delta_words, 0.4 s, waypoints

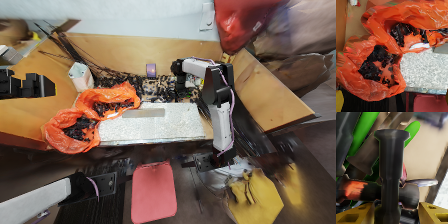R 133 516 474, 17 99 3, 34 -3 -94, 41. L -390 242 196, -9 89 45, 98 0 19, 94. Camera 550, 7 85 53, 100 -8 0

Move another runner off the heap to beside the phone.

R right 1 up 6 away 2 tipaway 1 open 1 L open 1
